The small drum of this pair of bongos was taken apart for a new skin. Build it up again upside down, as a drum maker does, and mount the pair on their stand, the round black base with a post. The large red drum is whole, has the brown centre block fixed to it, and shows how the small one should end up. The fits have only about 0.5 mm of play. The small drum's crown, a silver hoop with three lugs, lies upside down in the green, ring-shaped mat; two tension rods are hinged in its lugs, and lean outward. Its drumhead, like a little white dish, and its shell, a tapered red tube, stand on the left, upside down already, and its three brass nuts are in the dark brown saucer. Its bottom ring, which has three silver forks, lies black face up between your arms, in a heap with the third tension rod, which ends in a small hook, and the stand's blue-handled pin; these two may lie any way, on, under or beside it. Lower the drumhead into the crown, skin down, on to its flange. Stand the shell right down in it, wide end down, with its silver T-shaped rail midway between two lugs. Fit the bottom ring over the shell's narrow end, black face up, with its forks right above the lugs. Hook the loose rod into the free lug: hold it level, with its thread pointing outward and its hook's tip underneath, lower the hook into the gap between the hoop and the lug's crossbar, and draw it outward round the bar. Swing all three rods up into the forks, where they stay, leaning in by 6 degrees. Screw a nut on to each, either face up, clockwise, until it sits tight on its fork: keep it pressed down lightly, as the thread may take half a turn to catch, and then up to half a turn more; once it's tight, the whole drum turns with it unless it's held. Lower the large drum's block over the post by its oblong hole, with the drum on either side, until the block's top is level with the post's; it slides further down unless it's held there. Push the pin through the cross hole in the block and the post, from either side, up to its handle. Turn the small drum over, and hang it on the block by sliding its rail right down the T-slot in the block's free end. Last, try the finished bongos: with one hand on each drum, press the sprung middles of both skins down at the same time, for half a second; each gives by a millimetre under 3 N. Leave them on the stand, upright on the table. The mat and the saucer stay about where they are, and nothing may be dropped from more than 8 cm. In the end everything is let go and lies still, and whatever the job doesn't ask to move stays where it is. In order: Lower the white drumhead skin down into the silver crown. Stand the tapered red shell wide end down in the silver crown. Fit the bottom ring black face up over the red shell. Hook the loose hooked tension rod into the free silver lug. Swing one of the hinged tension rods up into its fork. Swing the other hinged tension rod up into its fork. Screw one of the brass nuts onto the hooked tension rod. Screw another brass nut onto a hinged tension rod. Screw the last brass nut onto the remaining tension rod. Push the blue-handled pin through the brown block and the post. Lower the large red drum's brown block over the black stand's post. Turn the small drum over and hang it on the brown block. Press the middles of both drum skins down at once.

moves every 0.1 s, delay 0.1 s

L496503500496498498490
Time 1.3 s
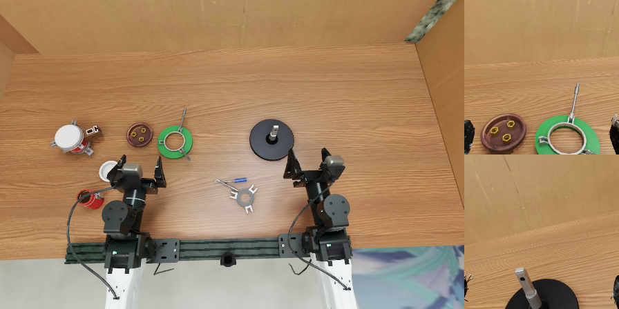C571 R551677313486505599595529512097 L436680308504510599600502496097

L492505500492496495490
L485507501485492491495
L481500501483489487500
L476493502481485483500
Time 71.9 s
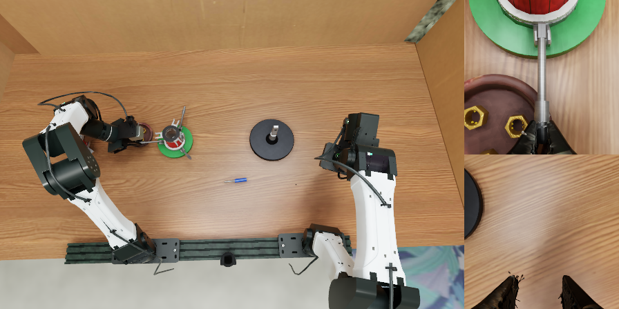C571 R571684308510595531595500468028 L419719333555584503509497400009

L498491500501498505492
L498491500502498503492
L499491501502498502492
L499491501502498502492
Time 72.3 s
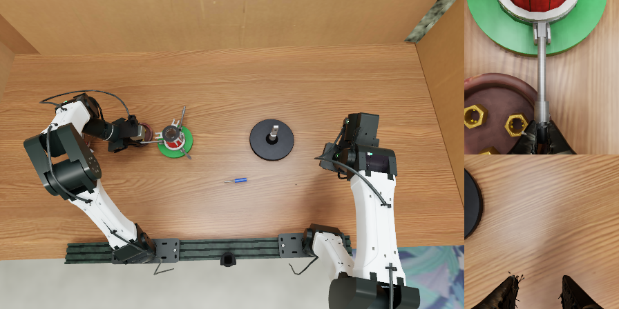C571 R571684308510595531595500468028 L419719333552585502510497401009

L499491501
L500492501
L501493502
L502494502502500498492
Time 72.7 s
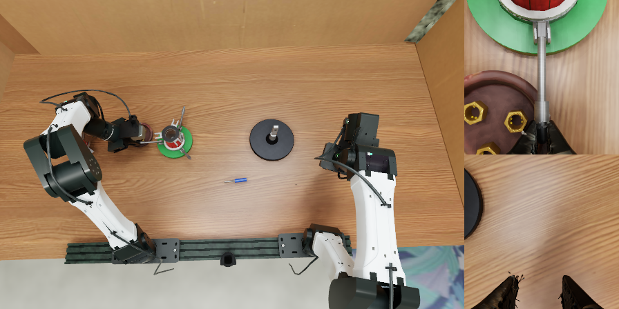C571 R571684308510595531595500468028 L418718333549587502510497401009

L503494502502500497492
L503494503503500497492
L502495504503500497492
L502495503503500498492
L502496503503500498492
L502496503502500498492
L502497502
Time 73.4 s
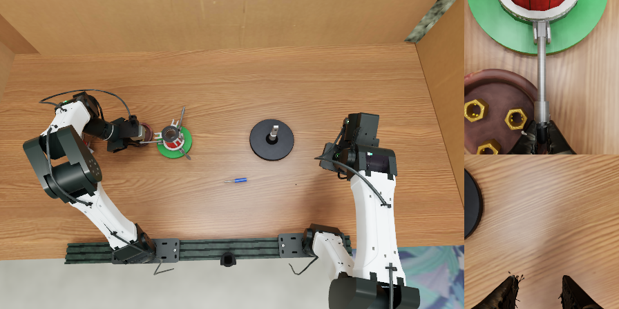C571 R571684308510595531595500468028 L418717333548587503510498401009

L502498503
L502498503
L502498503
L502498503
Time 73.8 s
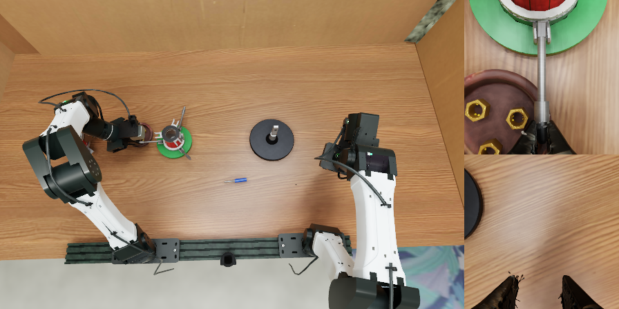C571 R571684308510595531595500468028 L418717333549587503510498401009

L501498502
L501499502
L501499502
hold
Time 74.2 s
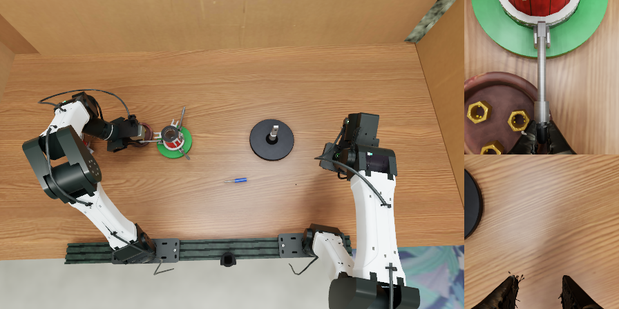C571 R571684308510595531595500468028 L419717333550586504510499401009

hold
hold
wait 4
L500504500499500499492
L500509499498500499492
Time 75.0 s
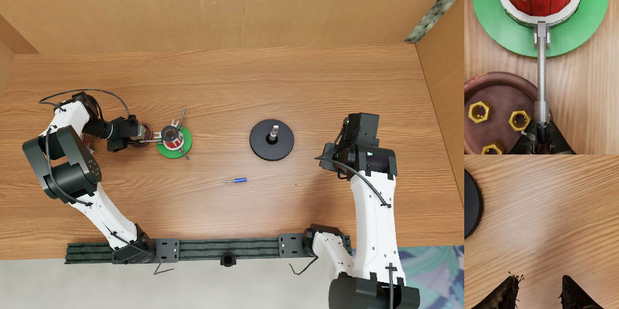C571 R571684308510595531595500468028 L419717334550587504510499401009

L501509499
L500510499
L500509499
L500509500498500500492
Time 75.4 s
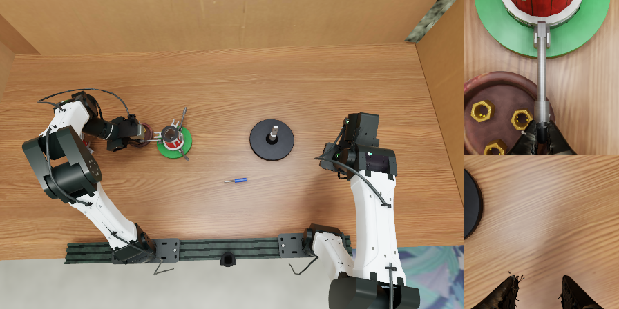C571 R571684308510595531595500468028 L418717334550587505510500400009

L500510499
L500510498
L501510498
L501510498
L501510497
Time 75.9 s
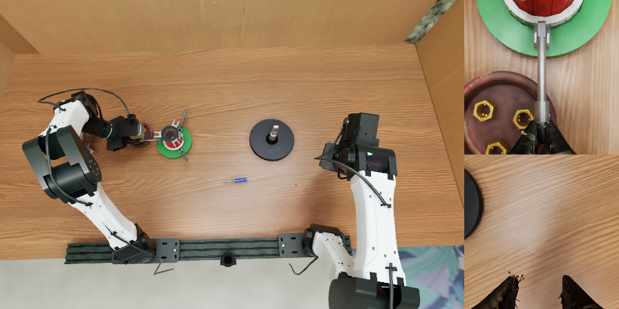C571 R571684308510595531595500468028 L418717334550587504510499400009

L501508497
L500505497
L500503498
L500502498
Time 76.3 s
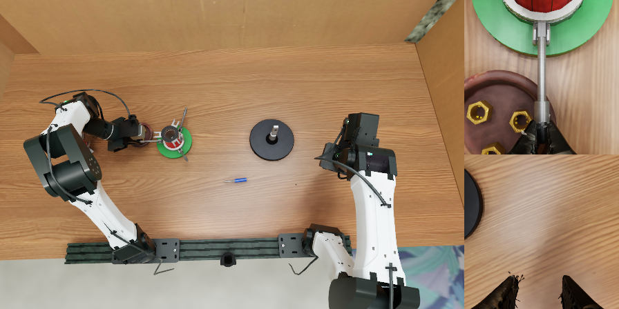C571 R571684308510595531595500468028 L418718334550586503510498401009

L500502499
L500502498
L500502498
L500501498
L500501498
L500501498
L500501498
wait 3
L495501497499498499492
L491500496499497499492
L490501497
L491501497
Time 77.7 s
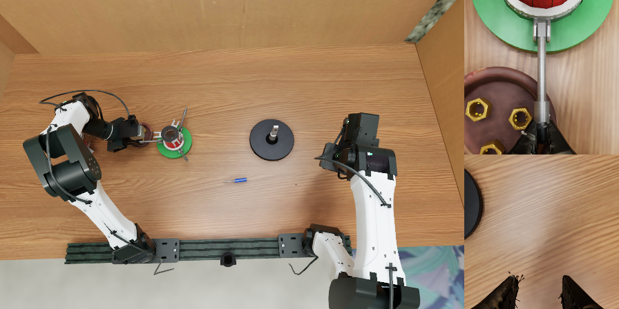C571 R571684308510595531595500468028 L417719334550586504511498401009

L495501498
L498501499499501500492
L498501499
L497501499
L497501499
L497501499
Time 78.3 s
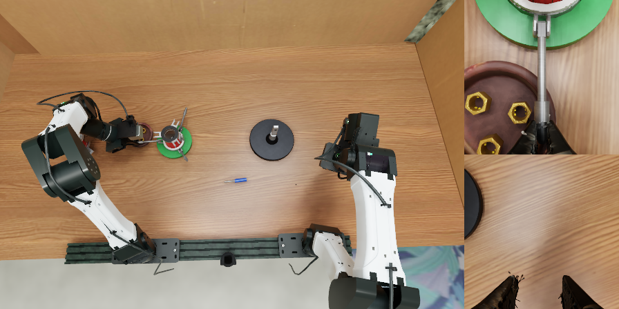C571 R571684308510595531595500468028 L417719333551586504512497401009

L497501499
L497500500
L497500500
L497500500
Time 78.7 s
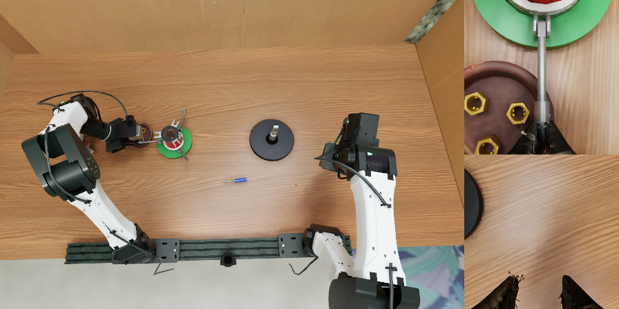C571 R571684308510595531595500468028 L417719333551586503511497401009

L498500500
L498500500
L498500500
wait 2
L499500500501500500509
hold
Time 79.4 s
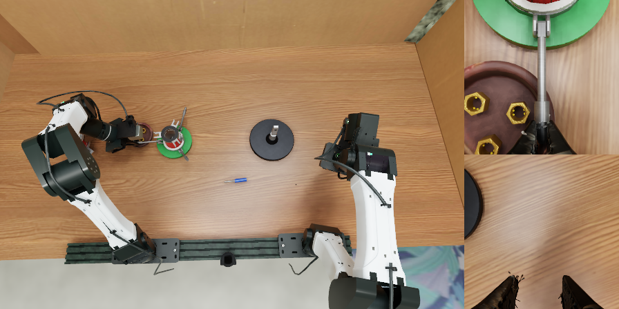C571 R571684308510595531595500468028 L417719333551586503511497401009

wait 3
L499495501501500501500
L499491502502500501500
L499490502
L500490502
L500490501
L500490501502499500500
L500490501
L500490501
L500490500
L500491501
L501491501
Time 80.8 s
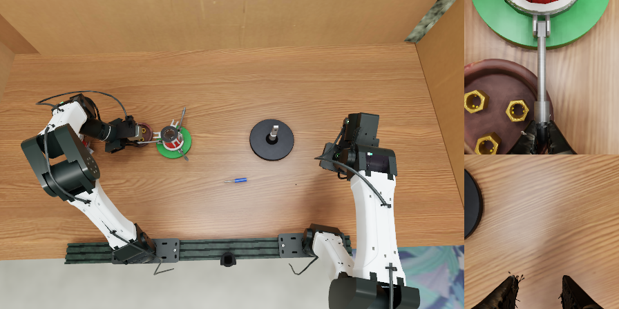C571 R571684308510595531595500468028 L416718333550586503511497401010

L502493501
L503495501
L504498500
L504500500
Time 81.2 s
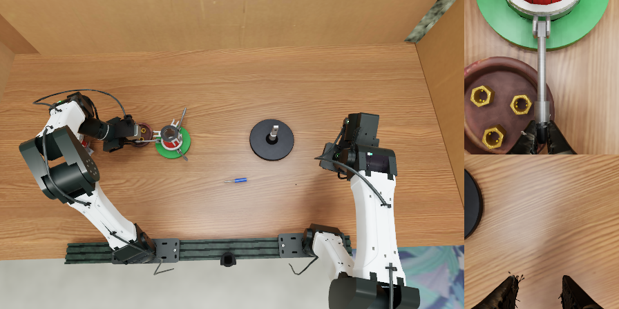C571 R571684308510595531595500468028 L416717333549587505511499401010

L504500500
L504500500
L504500500
L504501500
L504500500
L503500500
L502500501
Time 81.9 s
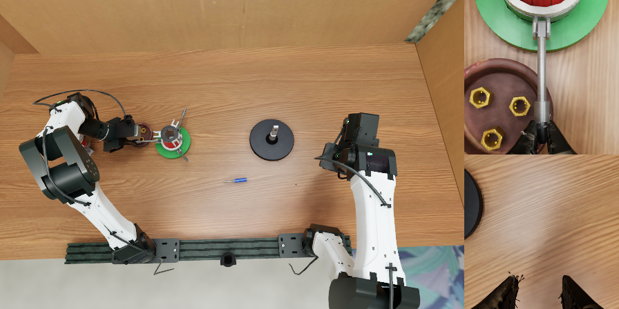C571 R571684308510595531595500468028 L416717333550586505511499401010

hold
hold
hold
hold
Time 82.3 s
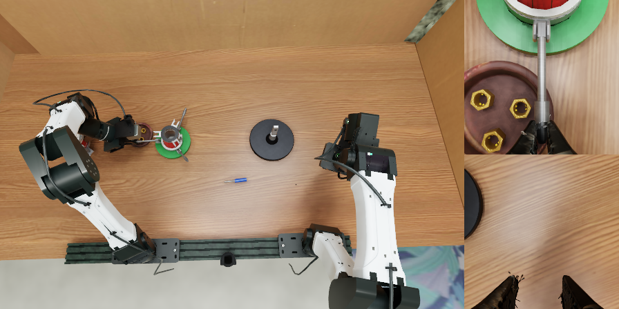C571 R571684308510595531595500468028 L416716333551586505511499401010

L500506500499501500490
L499511500498501500490
L499511500
L499511501
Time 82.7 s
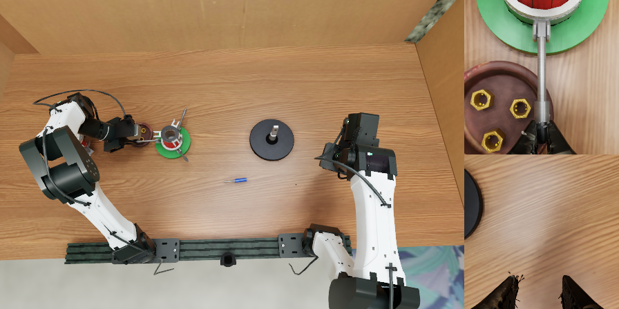C571 R571684308510595531595500468028 L416717333551586505511499401009

L499510501
L498510502499501501492
L497510501
L497510499498501500492
L496510499
L495510500
L495510500
L495510500
L495509500
L495509500
L496507501
L496504501
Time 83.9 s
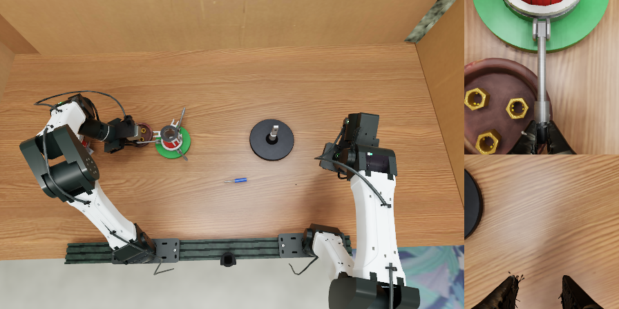C571 R571684308510595531595500468028 L416718333552585503511497401009

L496503501
L497503500
L497502500
L497502499
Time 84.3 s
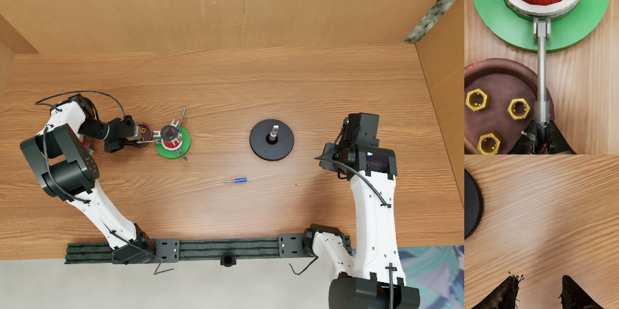C571 R571684308510595531595500468028 L416718333552585503510498401009

L497502499
L497502499
L497502499
L498502499
L498502500
L499501499
L499501499
L499501499
L499501499
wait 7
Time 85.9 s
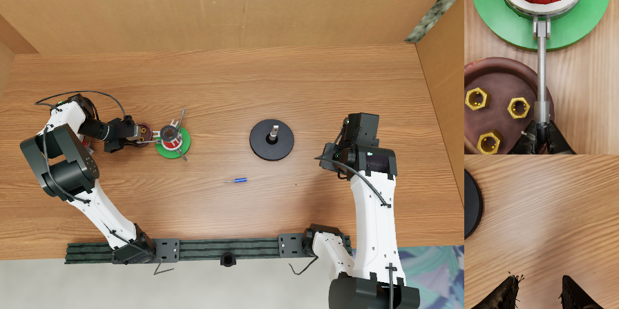C571 R571684308510595531595500468028 L416718333552585503510498401009

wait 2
L499502500
L499502501500500501492
L499503501
L499503500
L499503500
L499503500
L499503500
L499503500
L499503500
L499503500
L499502500
hold
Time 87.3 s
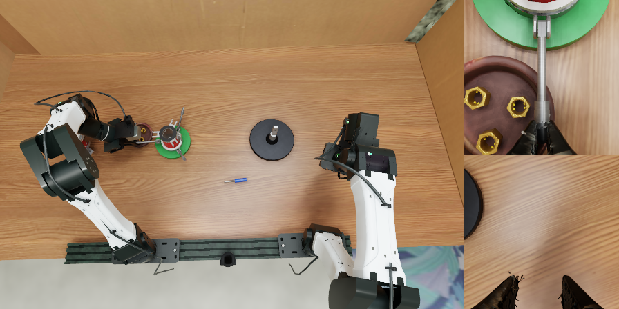C571 R571684308510595531595500468028 L416719333552586503510498401009

hold
hold
hold
hold
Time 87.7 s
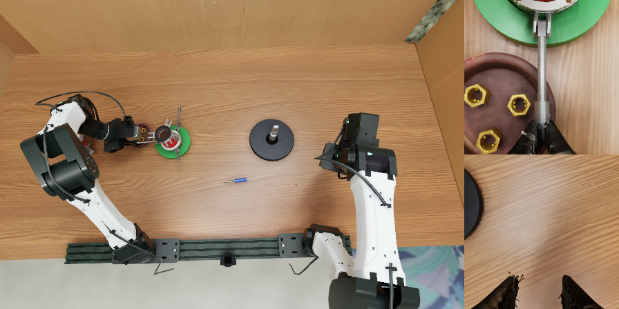C571 R571684308510595531595500468028 L415719333551586503510498401009

hold
L502499499
L503498498499500498492
L504498498
L504498499
L504498500
L504497500500499497492
L505497500500499497492
L506497500500499497492
L508497500500500497492
L510497501500501497492
L511497501500501497492
L511497502501501497492
L511497502500501497492
L512497501500502497492
L512497502500502497492
L512497502501502497492
L512497502501502497492
L512497501500502497492
L512497501500502497492
L511497502501501497492
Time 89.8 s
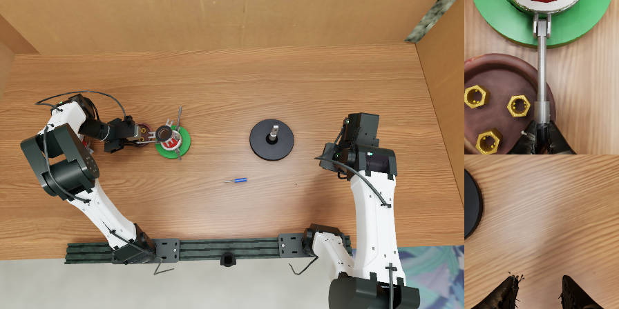C571 R571684308510595531595500469028 L416719333551586503510497401009

L508497502
L505498501
L504498500
L504497501
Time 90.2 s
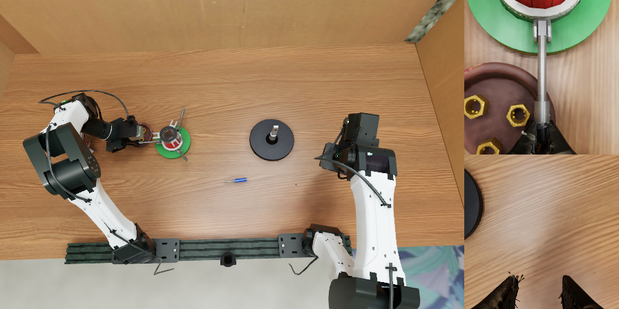C571 R571684308510595531595500469028 L417719333551586502509497400009

L503497501
L503497501
L503497501
L503497501
L503497501
L503498500
L502498500
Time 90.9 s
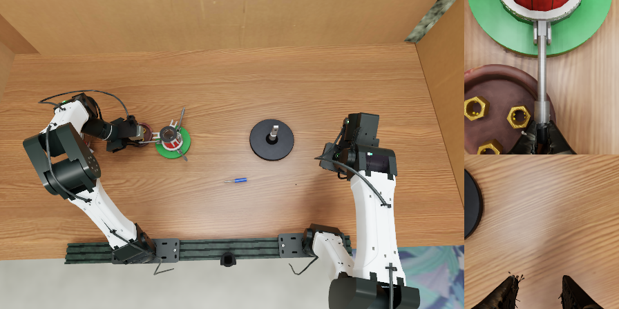C571 R571684308510595531595500469028 L418719334552585502509497400009

L501498500
L500498501
L500498501
L500498501
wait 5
R490501503501499500472 L499499501500501501492
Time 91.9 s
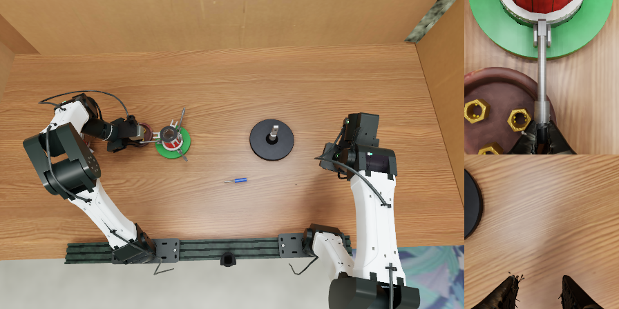C571 R571684308510595531595500469028 L418719334552585503509497400009

R481501505501498501472 L498500501
R466503509501497503492 L497500501500501502492
R456504510501498504500 L496501501
R444506514501499505500 L494500500500500502492
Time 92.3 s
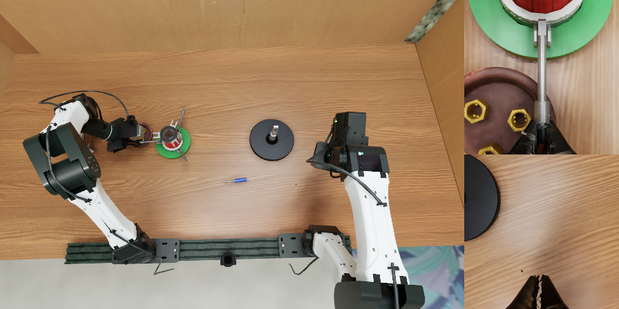C571 R561684310505594533597503477000 L418719334552585503509497400009

R437507516500500506500 L492500499
R433506517500501507500 L492500498499499502492
R431502520502502507500 L493500498
R429499522503502508500 L492500498
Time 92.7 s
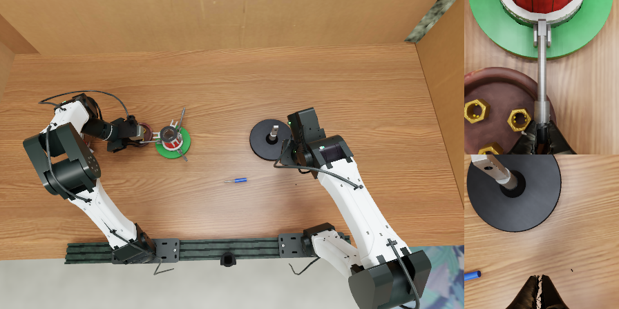C571 R537687314496595532599509486000 L418719334552585503509497400009

R429499522503502508500 L491500497
R429500521502502508500 L491500497
R428500521502501508500 L491500497499499502492
R427501521502500507500 L492500497
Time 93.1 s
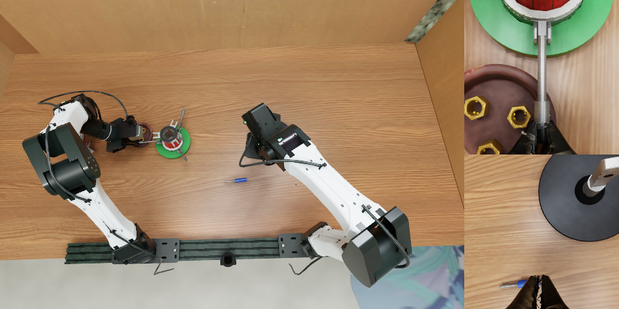C571 R512688320486593533598518491000 L417719334552585503510497401009

R426502520501499507500 L492500498
R425502520501498508500 L493500498
R425502520502497508500 L493500498
R424503518501496508500 L494500498
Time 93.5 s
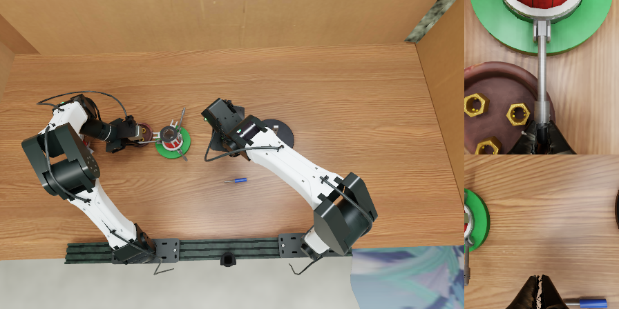C571 R487690327478591534597524497000 L417719333553585503511497401009

R422503517500496508500 L494500499
R422505516500495508500 L495500500
R423506515500495508500 L495500500
R427506513500495508500 L495500500
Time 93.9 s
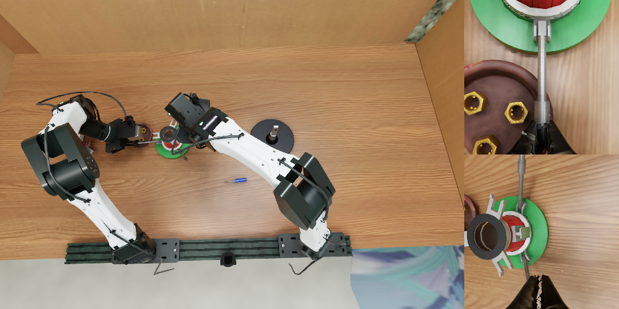C571 R463691333469589534595531504000 L417719333553585503511496401009

R431506512499495507500 L496500500
R444511509499496506500 L498500502
R453516507499497505500 L500500502
R470522502498498503500 L500500502
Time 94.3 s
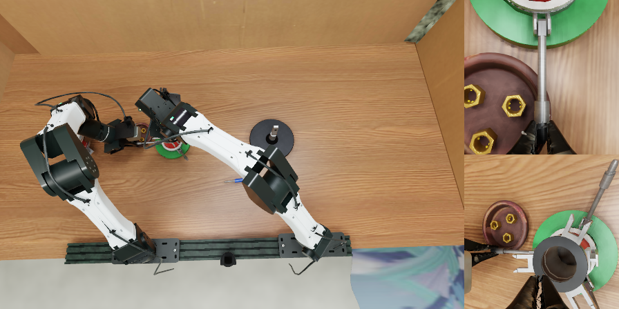C571 R443693337462586533592538510000 L415719332552586502511496401009

R481524500 L500500502
R490517498 L500500502
R493512497
R495511496
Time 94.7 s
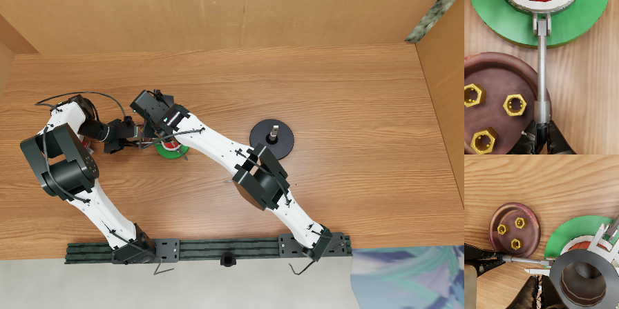C571 R440697338460585533591539511000 L415719333551586502511496401009

R495511496
R495511496
R496511496
R496509496
R497506497
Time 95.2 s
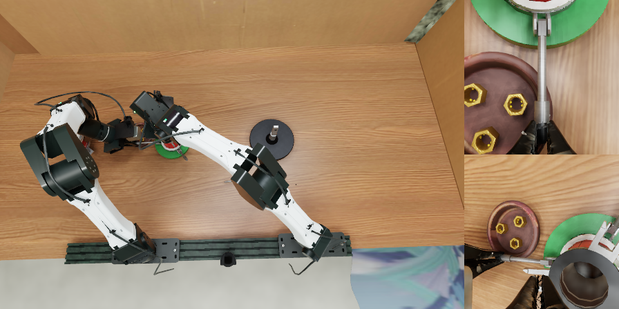C571 R439699338460586532592539510000 L415719333551586502511496401009

R498502499
hold
hold
hold
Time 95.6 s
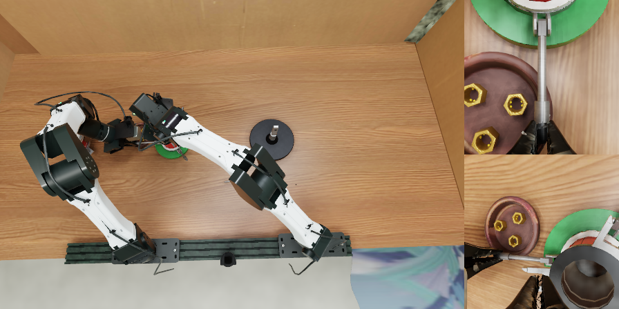C571 R439700337460586531592539510000 L415719333551586502511496401009

hold
hold
hold
hold
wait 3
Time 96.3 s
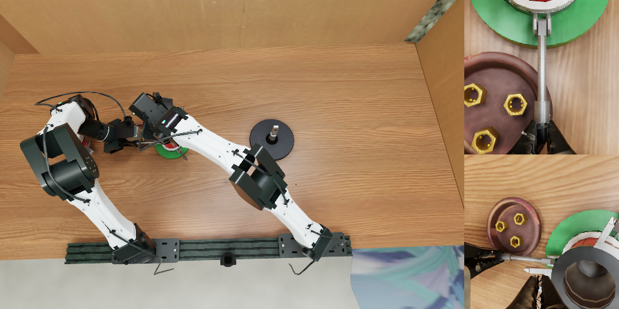C571 R438699337460586532591539510000 L415719333551586502511496401009

hold
R502501499
R502502498
R503512497498500498500
R504521497497500496500
R504523496497500496500
R504522496497500496500
R504514497498500497500
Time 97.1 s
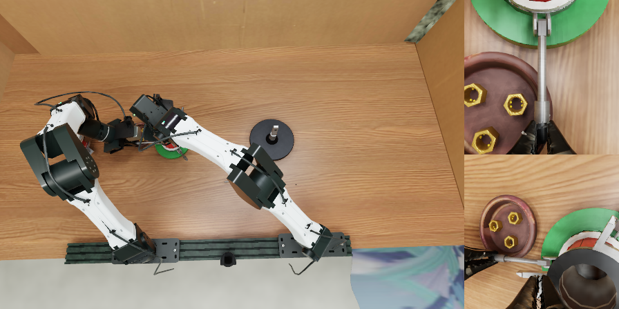C571 R439703337461587530592538509000 L415719333551586502511496401009

R504509497
R503508497
R503508497
R503508497
R503508497
R503507497
R503507497
R503507497
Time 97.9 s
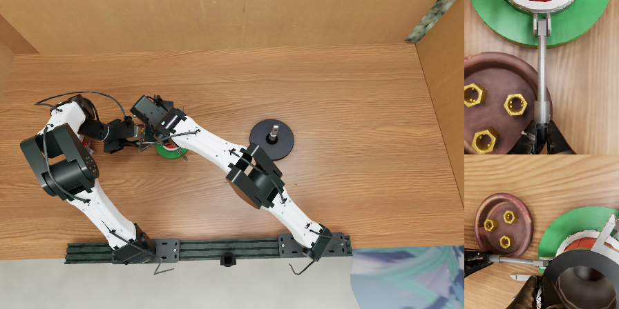C571 R439704337462587530592537509000 L415719333551586502511496401009

R503507497
R503506497
R504506497
R504506497
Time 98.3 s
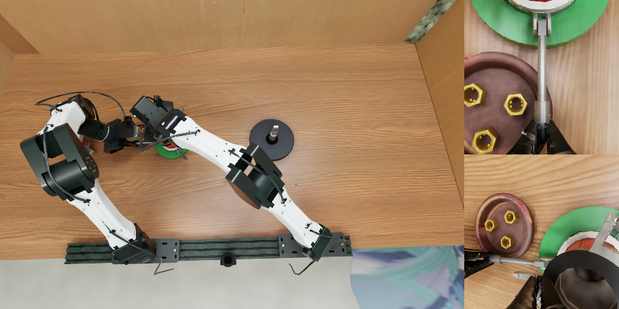C571 R438704337461587530592538509000 L415719333551586502511496401009

R504505497
R503505498
R503504498
R503504498
R502504498
R502504498
R502504498
R502504498
R502504498
R502504498
R502504498
R502504499
R502504498
R502502498
R502501499
R502499499
R501498499499500500500
R501496499
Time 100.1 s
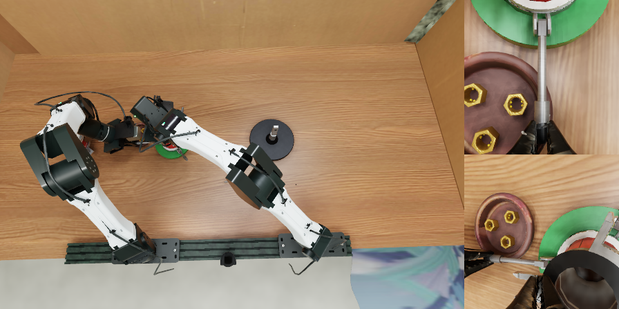C571 R439704337461587530592538509000 L415719333551586502511496401009

R501495500
R503494502501501501500
R505493504
R507493504
R506492504
